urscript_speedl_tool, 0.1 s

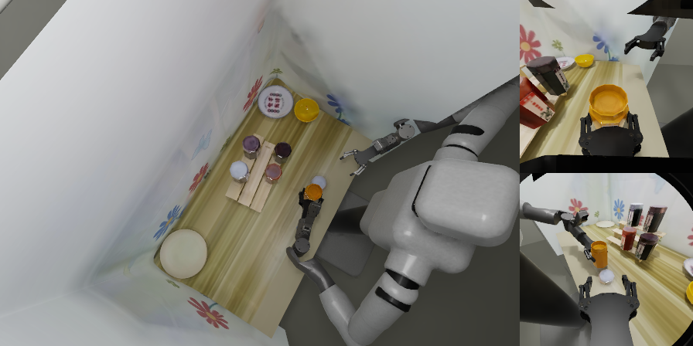R 369 1102 253, -83 31 -46, -48 0 88, 72. L 230 1176 147, 29 35 89, 95 0 -31, 70. Camera 1259, 0 98 20, 100 0 0

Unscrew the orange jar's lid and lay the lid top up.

speedl(in_tool([0.000, 0.000, 0.000, 0.00, 0.00, 0.00]), a=5) # right
rq_move(0) # right
speedl(in_tool([0.015, 0.021, 0.049, 0.00, 0.00, 0.00]), a=5) # left
rq_move(150) # left
